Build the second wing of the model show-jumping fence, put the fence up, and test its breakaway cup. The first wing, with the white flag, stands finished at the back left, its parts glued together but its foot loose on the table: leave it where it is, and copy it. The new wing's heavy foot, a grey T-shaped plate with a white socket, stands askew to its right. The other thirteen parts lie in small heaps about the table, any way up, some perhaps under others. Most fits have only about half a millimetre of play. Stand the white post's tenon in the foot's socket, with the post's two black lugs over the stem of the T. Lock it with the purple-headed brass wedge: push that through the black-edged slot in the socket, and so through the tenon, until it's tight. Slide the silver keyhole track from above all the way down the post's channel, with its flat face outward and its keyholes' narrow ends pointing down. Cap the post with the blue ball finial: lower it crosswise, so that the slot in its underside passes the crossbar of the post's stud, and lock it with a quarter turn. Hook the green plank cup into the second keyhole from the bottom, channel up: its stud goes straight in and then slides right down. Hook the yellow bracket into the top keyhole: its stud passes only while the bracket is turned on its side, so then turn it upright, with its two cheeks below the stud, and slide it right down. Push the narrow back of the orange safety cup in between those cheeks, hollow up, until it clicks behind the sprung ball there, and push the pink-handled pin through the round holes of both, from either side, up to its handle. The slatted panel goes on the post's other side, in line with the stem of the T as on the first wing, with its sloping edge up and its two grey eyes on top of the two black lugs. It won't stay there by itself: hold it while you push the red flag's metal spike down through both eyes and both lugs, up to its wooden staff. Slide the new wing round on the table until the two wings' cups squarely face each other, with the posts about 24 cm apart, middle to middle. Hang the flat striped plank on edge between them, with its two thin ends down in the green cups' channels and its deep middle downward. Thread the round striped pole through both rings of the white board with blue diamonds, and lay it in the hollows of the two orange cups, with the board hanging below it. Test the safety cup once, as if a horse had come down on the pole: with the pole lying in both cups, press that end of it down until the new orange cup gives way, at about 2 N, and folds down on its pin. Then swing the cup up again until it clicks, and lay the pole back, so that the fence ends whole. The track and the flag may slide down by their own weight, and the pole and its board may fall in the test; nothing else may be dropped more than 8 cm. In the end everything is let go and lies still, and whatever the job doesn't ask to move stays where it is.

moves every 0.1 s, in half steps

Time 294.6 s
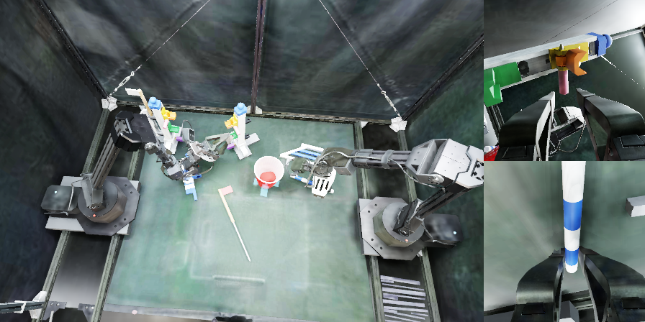C565 R578745334522597491539500592014 L494706369581458542465410475022

R513512491498500494490
R515514489496502494490
R515512491498500494490
R515512489498500494490
R512508493
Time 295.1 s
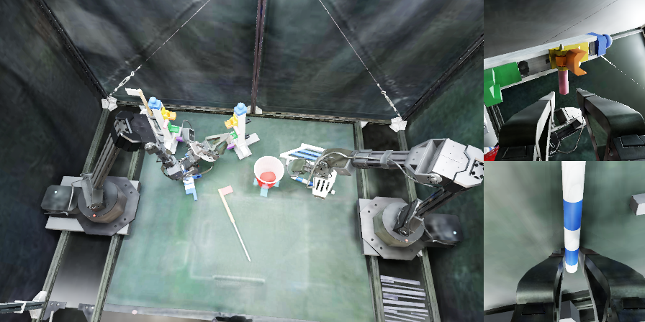C565 R579746333524597490539500592014 L494706369581458542465410475022

R508506493
R502504496
R502502498
hold
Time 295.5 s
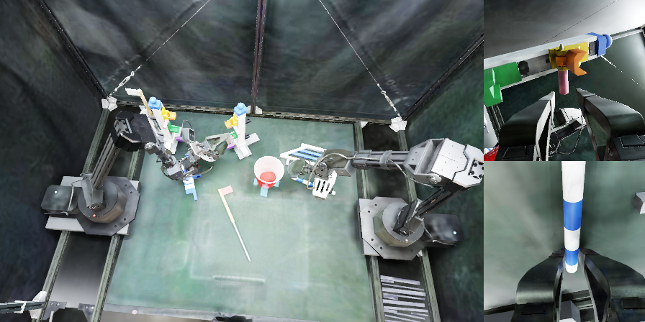C565 R579746333524596490539500592014 L494706369581458542465410475022

hold
R502502500498500500514 L486502475496500498500
R500500500498500500514 L470502450492500499500
R500498500500500500512 L457498431492500497538
R502496504 L451490427494500496538
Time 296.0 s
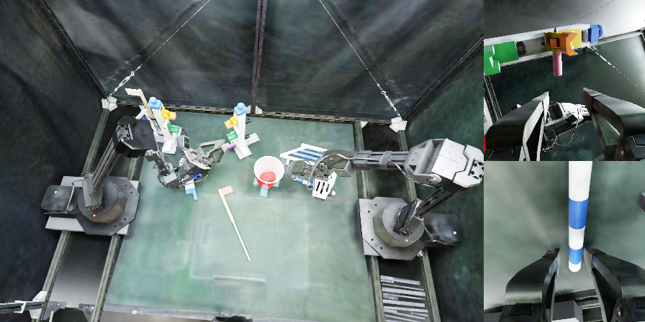C565 R579746332524596489539501592026 L489707362580459544465409479045

R502492506 L445486434496498496524
R500492506 L459486457498498498505
R498486504 L455480461494498496500
R494478506 L443472462488496495500
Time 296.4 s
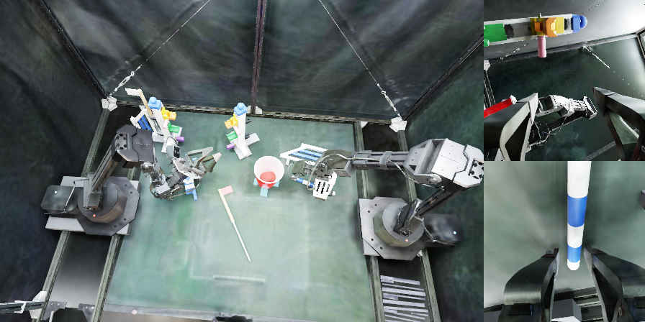C565 R580746332526596489538501592026 L481705354579460546464408482060

R491476509 L443474458488496495500
R487470511 L452474477479494491500
R483464513 L458476501469490488500
R479460516 L467486516461488487500
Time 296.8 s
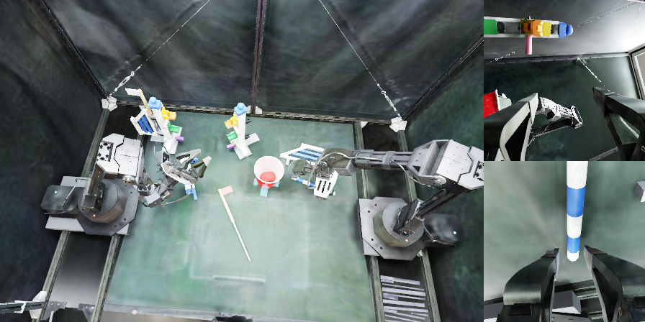C565 R580742332527596488539501592026 L473700350575463555459409494060

R479460516 L473492522459488485500
R473440518 L482500523463490487500
R466422523 L484502523465492488500
R465422521 L489502517473494490500
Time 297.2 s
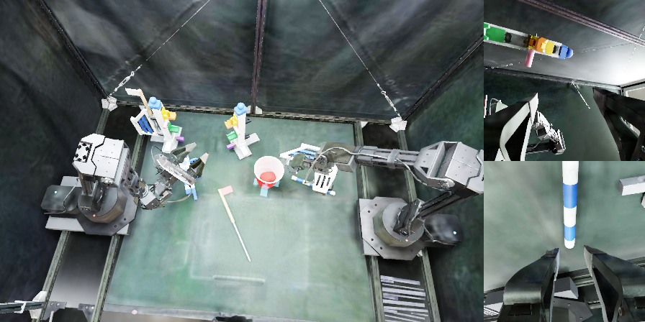C565 R577734333527596488539501592026 L470700354568470567452413511060

R469420518502502504518 L491504515475494490500
R469412516502504506518 L493506513475494490500
R469404514502506506511 L495506512473496488500
R475424512502504506500 L498504506481498491500
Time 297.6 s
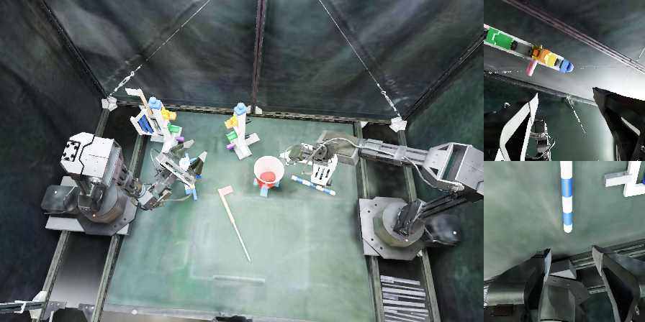C565 R574722335527595487541501591044 L469701357565477573446418522060

R471426510499516508500 L501504508475496488500
R464418507497530512500 L501506510467494482500
R471432510499526510500 L502504506475496486500
R473450512499530510500 L504506504473496484500
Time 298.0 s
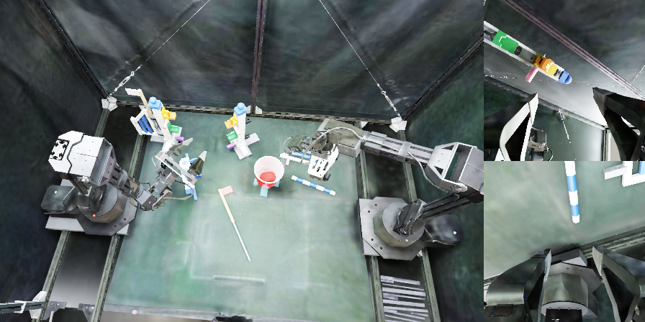C565 R570713335523596481552504585044 L468703359560484578440427532060

R469464512495538512500 L502508506467496482500
R465472517493546513500 L504508504460496477500
R463482519493548511500 L506510504460496477500
R463488519491546511500 L508508499460494475500
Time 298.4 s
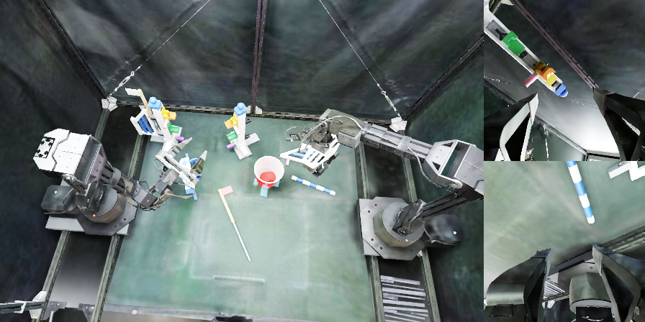C565 R565710335513595472572510569044 L467705360556496583431443544060

R463492521491546511500 L508510497460494475500
R462494523491546509500 L508506495460494473500
R460494527491548509500 L510506493460494473500
R462496527491546509500 L511504489462494473500
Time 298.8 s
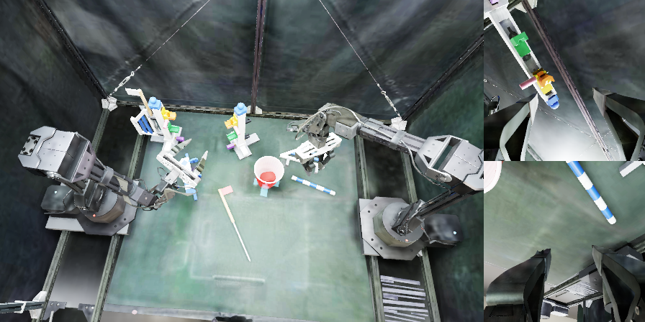C565 R559712337502593464588516545044 L467707360552508585422465552060

R464496533491546509500 L513502487462492473500
R464498533491546509500 L513502485462492473500
R464498535491546509500 L515500485462492471500
R465498537491546509500 L515500483462492471500
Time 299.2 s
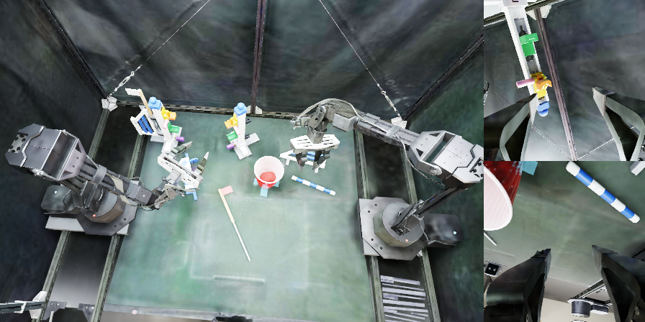C565 R555714340490590458596519519044 L468708358549519585415490552060

R467498538490548507500 L517496481462492469500
R465496543490548507500 L517494479462492469500
R467496544488546507500 L518494475462492469500
R469494546490544507500 L518492475464492470500
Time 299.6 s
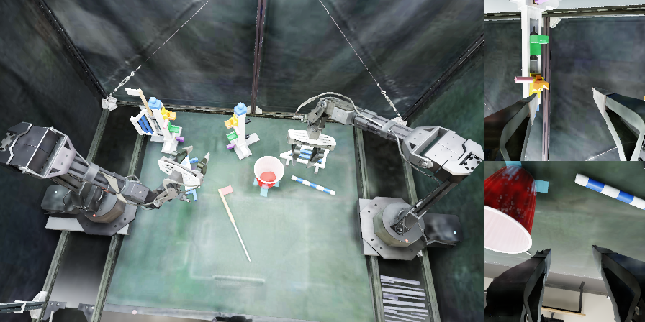C565 R550716344478587455598520490044 L469708355548530583412515546060

R471492544492538507500 L518490477468492474500
R475490542494532506500 L517488481474494478500
R479490538496524506500 L517490481479494481500
R484488533496520506500 L517490485483496483500
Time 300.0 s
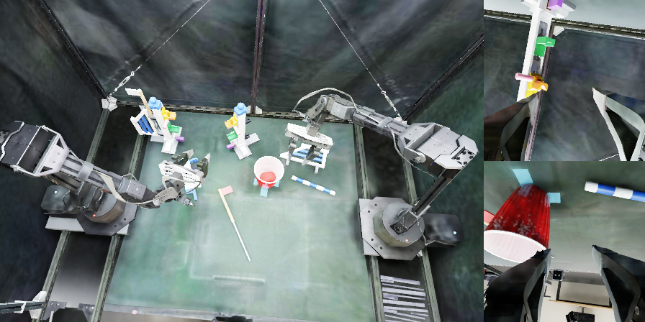C565 R547718348470584455594519472044 L470707353547536580412530538060

R484488531496520506500 L515492485485496483500
R484486531498520506500 L515490485485496485500
R484486533498518506500 L515490483485498485500
R488486531500516506500 L515490487487498487500
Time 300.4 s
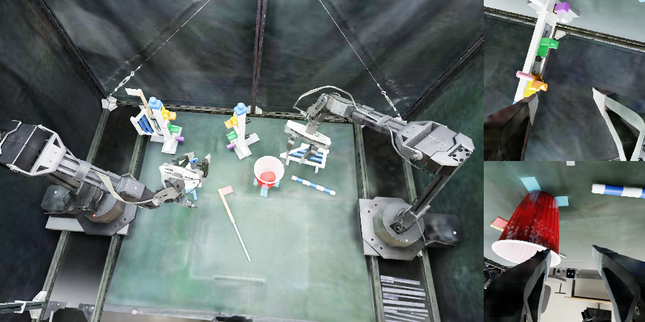C565 R545718350465582455591518462044 L470707351548539579414538533060

R492484525502510504500 L515492491491498491500
R493484521504506504500 L514492493495500492500
R495482518504504506500 L514492493498502494500
R495482518504502506500 L514492493498502494500
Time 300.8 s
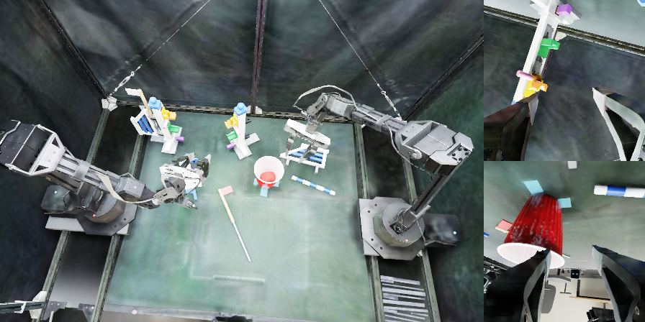C565 R544718351464582456590518460044 L471706350548540578414540532060

R495482518504502506500 L514492495
R497486514 L512494495
R499490508 L506496498
R498492502 L504498498
